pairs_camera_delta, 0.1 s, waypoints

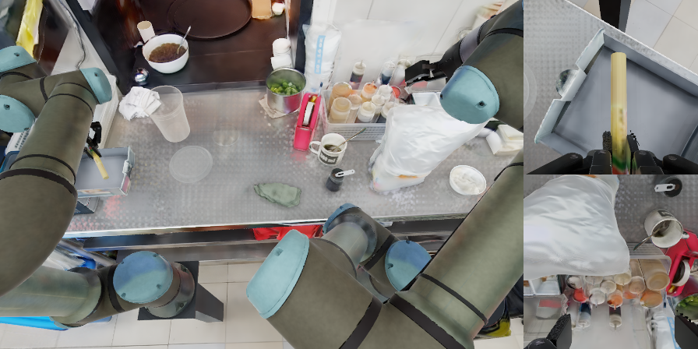R 384 -215 685, 1 -1 100, -100 3 1, 88. L -501 -64 880, 12 59 80, -84 48 -23, 15. Camera 920, -2 -49 -87

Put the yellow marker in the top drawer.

L: position x=-9 y=+5 z=-1 rotation rx=-1.3 ry=-1.0 rz=-0.8 grip=-15
